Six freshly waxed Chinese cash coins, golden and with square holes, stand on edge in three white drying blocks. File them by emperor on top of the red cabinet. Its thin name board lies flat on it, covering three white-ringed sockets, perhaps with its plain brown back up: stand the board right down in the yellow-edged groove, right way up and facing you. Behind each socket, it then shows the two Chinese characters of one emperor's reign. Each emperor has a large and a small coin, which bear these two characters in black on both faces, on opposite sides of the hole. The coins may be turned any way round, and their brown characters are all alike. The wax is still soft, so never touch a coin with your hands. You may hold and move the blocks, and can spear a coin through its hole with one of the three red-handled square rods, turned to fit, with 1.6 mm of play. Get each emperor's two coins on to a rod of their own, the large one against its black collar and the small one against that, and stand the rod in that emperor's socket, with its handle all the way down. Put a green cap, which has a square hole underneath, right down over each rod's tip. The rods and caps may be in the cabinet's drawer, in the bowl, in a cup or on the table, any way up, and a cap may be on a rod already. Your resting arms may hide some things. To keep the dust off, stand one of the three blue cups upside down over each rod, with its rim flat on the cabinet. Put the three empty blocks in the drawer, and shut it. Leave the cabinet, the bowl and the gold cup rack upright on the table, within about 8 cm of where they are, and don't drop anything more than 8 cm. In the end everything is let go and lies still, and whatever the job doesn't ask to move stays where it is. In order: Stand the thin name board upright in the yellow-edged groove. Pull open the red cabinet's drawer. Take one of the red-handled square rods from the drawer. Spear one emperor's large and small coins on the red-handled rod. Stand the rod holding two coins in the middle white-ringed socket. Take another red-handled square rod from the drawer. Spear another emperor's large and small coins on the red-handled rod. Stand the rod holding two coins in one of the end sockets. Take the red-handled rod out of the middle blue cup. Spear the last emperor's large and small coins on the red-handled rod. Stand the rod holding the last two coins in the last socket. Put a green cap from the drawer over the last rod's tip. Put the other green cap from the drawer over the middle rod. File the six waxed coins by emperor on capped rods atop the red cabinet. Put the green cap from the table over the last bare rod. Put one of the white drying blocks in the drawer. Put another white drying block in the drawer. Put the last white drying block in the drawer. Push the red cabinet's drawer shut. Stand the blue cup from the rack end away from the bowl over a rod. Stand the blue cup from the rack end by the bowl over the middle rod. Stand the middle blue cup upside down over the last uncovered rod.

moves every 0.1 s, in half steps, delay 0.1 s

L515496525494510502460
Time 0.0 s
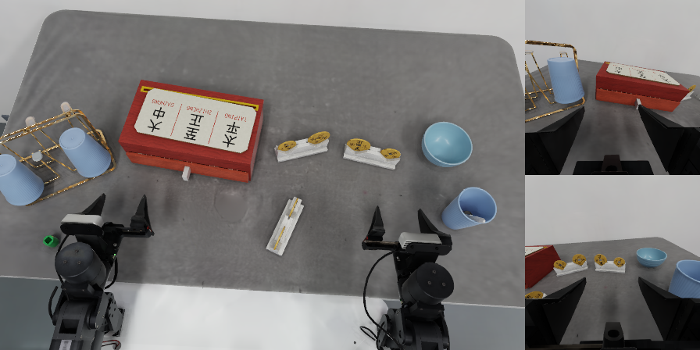C567 R576691312502523597600508496091 L430694318511525596598484493091

L529492550486520505460
L540468567492528506460
L542448575500530506477
L542458573496530506489
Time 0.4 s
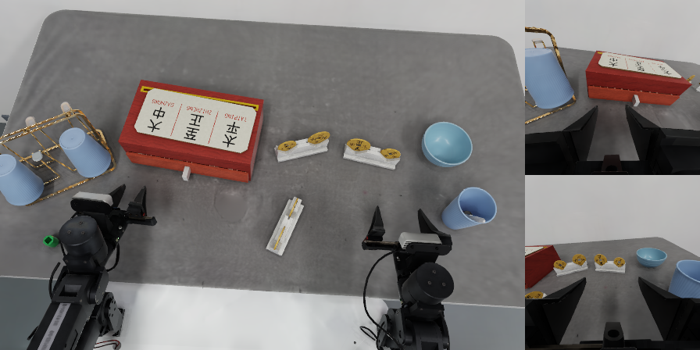C567 R576691312502523597600508496091 L435695328523539589597485482038

L542466569492528507500
L542470567490528507500
L542474565488530507500
L542480563486530507500
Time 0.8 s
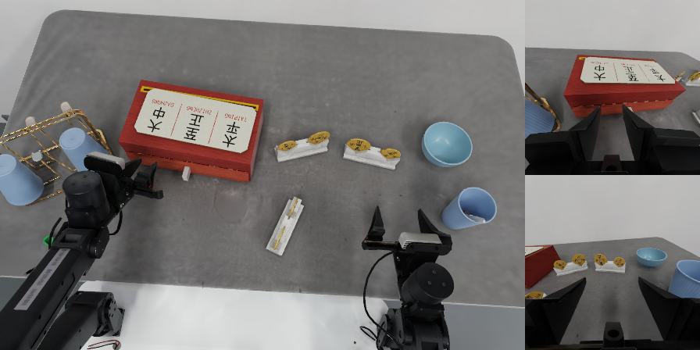C567 R576691312502523597600508496091 L443691343537550578593486465035

L542482563486530507500
L542482563484530507500
L542484561484530507500
L543486559484530505500
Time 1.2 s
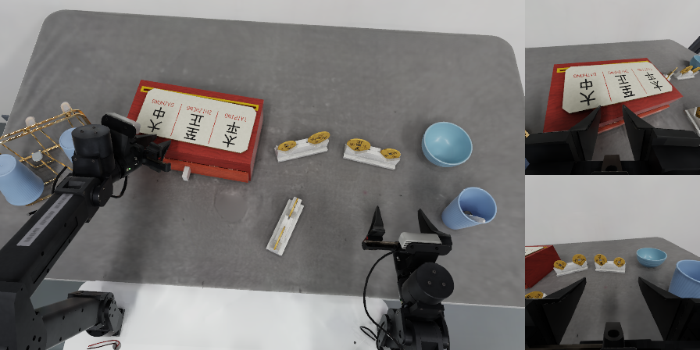C567 R576691312502523597600508496091 L450689355547560565586485451035

L541488557482530505500
L541486557482530507500
L543486555482530507500
L543488553480530507500
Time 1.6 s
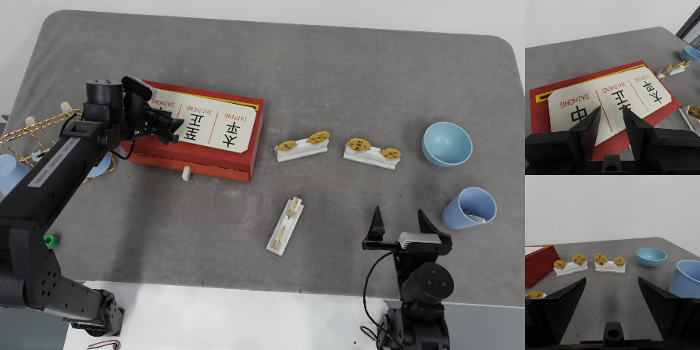C567 R576691312502523597600508496091 L458686368555568548577482439035

L541490553480530505500
L539492550480530505500
L537494544480528505500
L529498524484520503500
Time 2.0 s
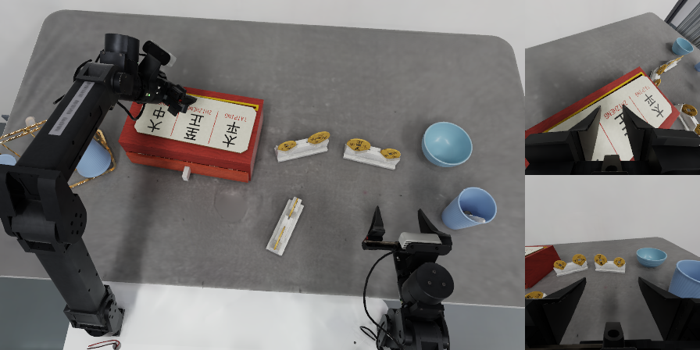C567 R576691312502523597600508496091 L464684379558575531567477429035

L523506515486518501500
L521510519490516501500
L519512517490514501500
L514518505492510500500
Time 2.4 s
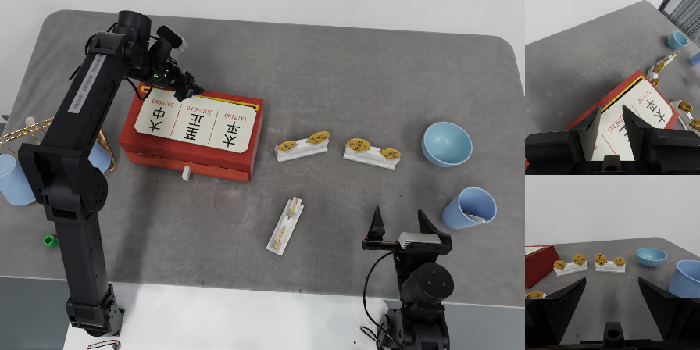C567 R576691312502523597600508496091 L467686383559578523562474426035

L508520498496506498500
L506518498
L506518502
L506514502
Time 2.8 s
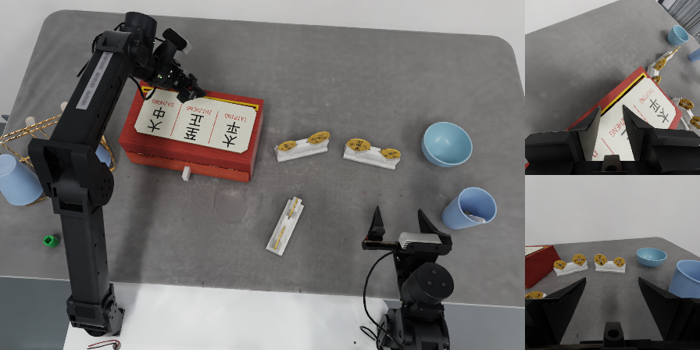C567 R576691312502523597600508496091 L467690383559578521561473426035

L506512502
L506510502
L506502502
L506498502
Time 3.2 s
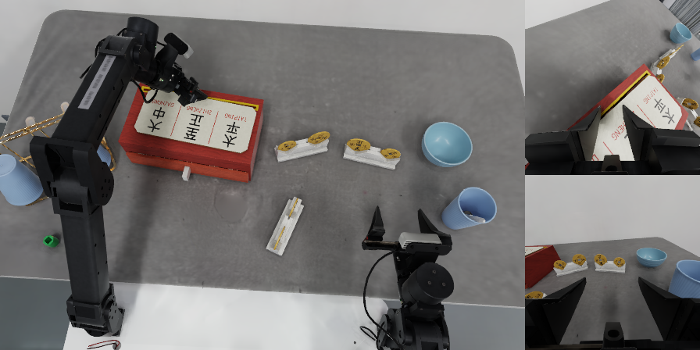C567 R576691312502523597600508496091 L467692383559578521561473426035

L506496500
L506494500
L506496500
L506494500
L504496500
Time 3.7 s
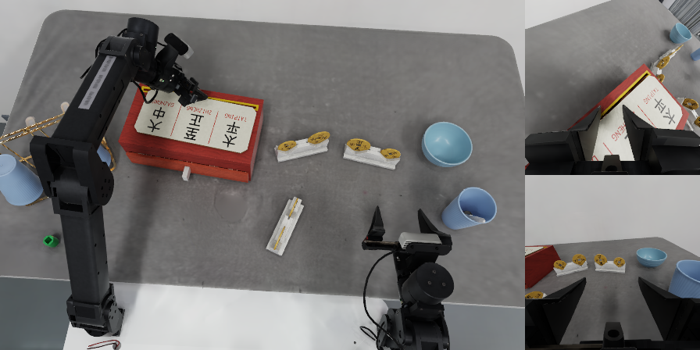C567 R576691312502523597600508496091 L467692383560578521561473425035

hold
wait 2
L502506500
L502512500
L500512500
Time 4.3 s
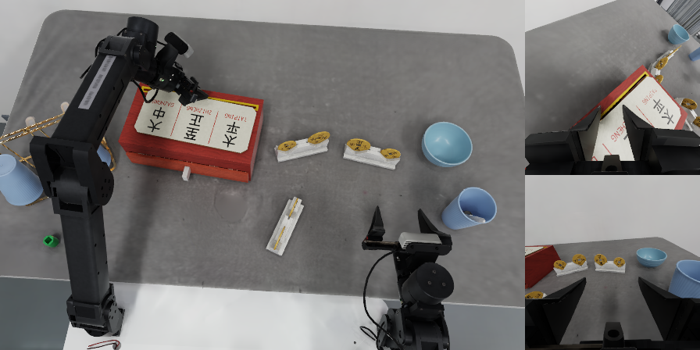C567 R576691312502523597600508496091 L468692383560577521560473425035

L500516500
L500518502
L500512502
L500512502
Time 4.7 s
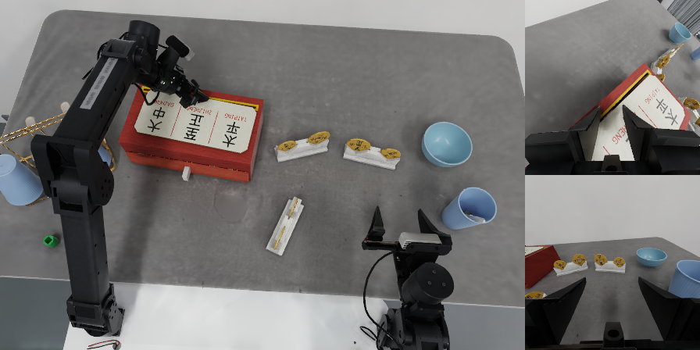C567 R576691312502523597600508496091 L468694383561577521560473425035

L498518500
L500500500500500500500
L500500500500500500500
hold
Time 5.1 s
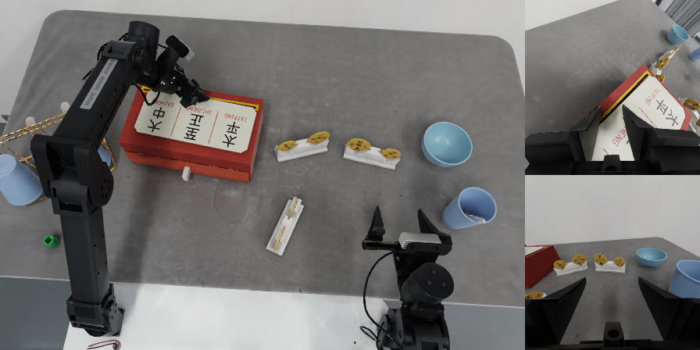C567 R576691312502523597600508496091 L468694383562576521559473424035

hold
L496506496498500502500
L493508490496498506500
L491508477496498504500
L490506467
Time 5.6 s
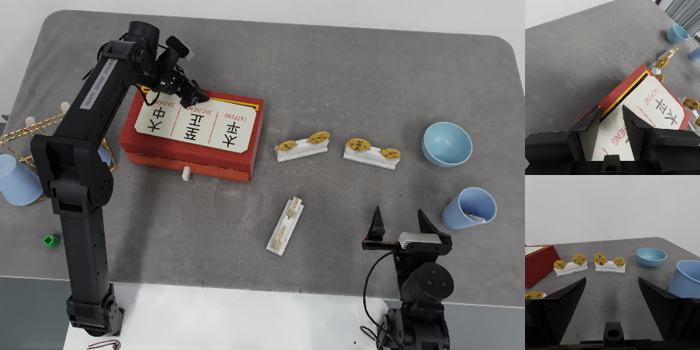C567 R576691312502523597600508496091 L468694381561576520559472424035

L490506463
L488510463
L488512463
L488514461496498504500
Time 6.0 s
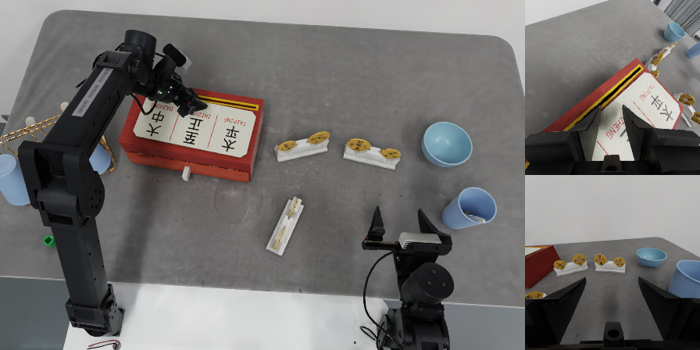C567 R576691312502523597600508496091 L467693375562575522559474423035

L488514459494498506500
L487516457494498506500
L486516459494498506500
L488516465494498506500
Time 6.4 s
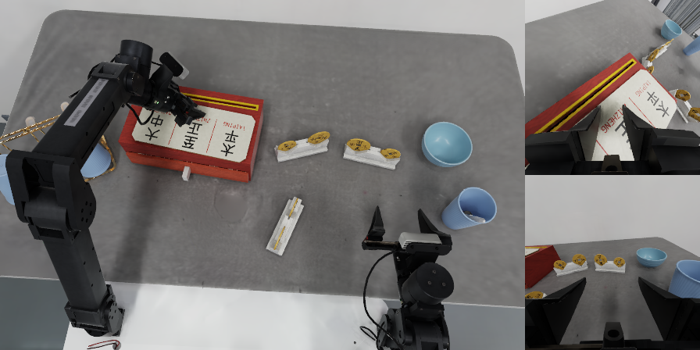C567 R576691312502523597600508496091 L466693369562575522559475423035

L488516471492498506500
L489516479492496506500
L489516479494496506500
L489516475494496506500
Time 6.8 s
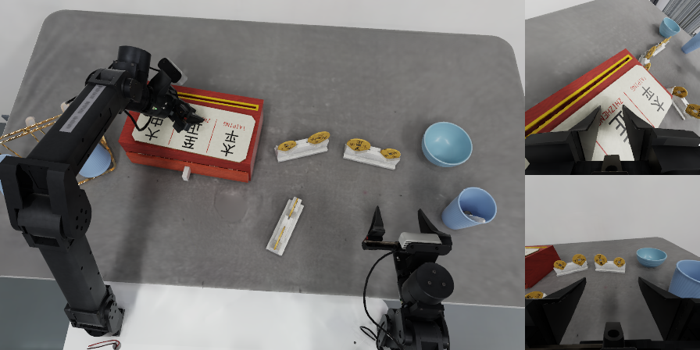C567 R576691312502523597600508496091 L466693367562575523559475423035

L488516473492498504500
L488516473492498504500
L491516477492498504500
L493516482492498506500
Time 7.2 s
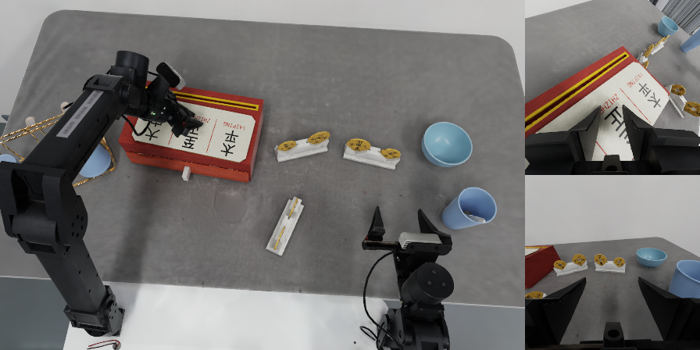C567 R576691312502523597600508496091 L466693365562575522558475423035

L493516486492496506500
L491516487492496506500
L491516487492496506500
L491516487492496506500
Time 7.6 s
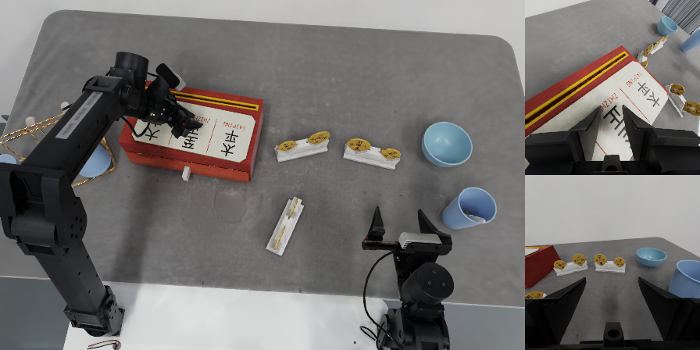C567 R576691312502523597600508496091 L466693364562575522558475423035

L491514489492498506500
L493514490492498504500
L494514492494498504500
L496512494494498504500
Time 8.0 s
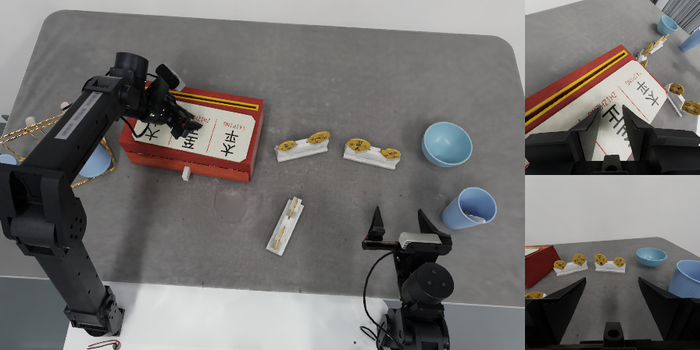C567 R576691312502523597600508496091 L465693364562575522558474423035

L494512494496498504500
L494488496494498504500
L494464498494498504500
L501456518498504502500
L511452545506510496500
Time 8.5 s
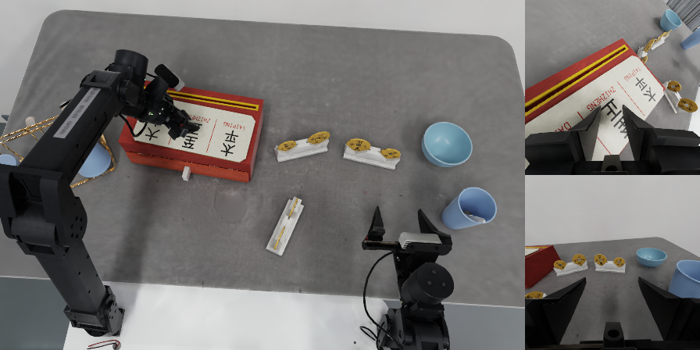C567 R576691312502523597600508496091 L464690363558580517561471426035

L514462561508514494500
L517470557508514494500
L516474541508512493500
L514484535508510493500
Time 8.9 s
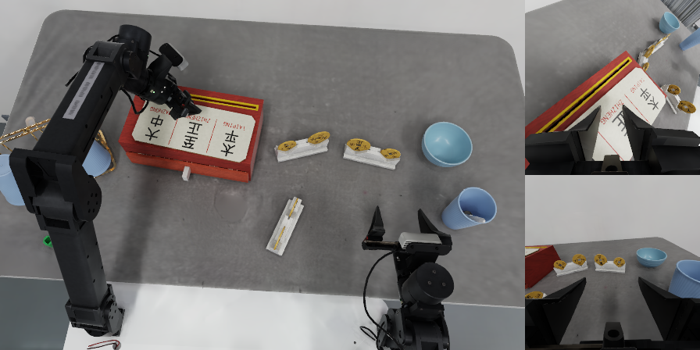C567 R576691312502523597600508496091 L465687372559580513556472422035

L514492535508510493500
L512494529508508493500
L509496519508506493500
L509494517510504493500
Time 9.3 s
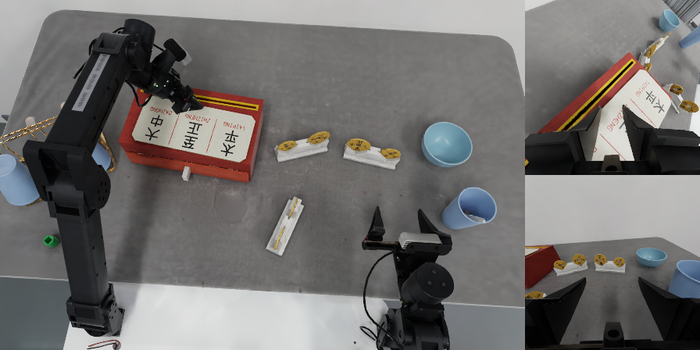C567 R576691312502523597600508496091 L466690375559580511554471421035

L509496517510504493500
L509498517510504493500
L509500517510504493500
L509500517510502493500
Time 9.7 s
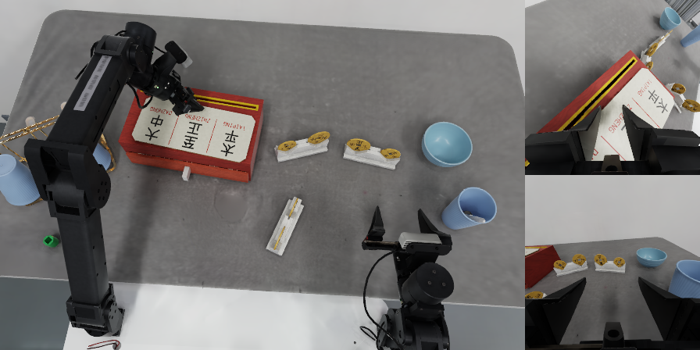C567 R576691312502523597600508496091 L466693375559580510553471421035

L509496517510502493500
L509488517510502493500
L507484512508502493500
L507484512508502493500
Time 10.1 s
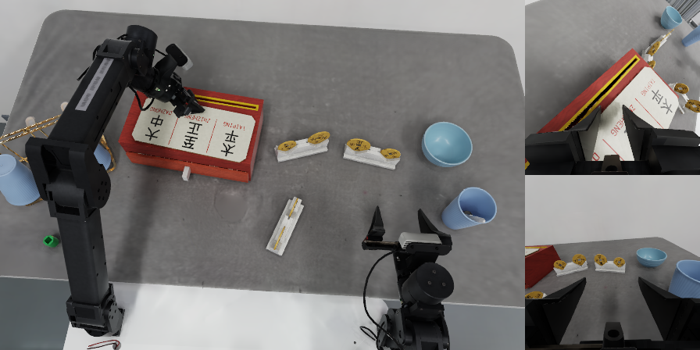C567 R576691312502523597600508496091 L466694375560580511553471420035

L507484512508502493500
L507486510508502494500
L506488508506502496500
L502492504
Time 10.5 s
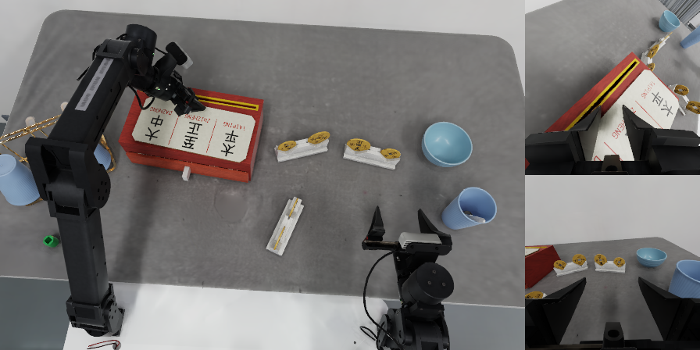C567 R576691312502523597600508496091 L467693376561578513552472419035

L502492502
L500494502
L500496502
hold
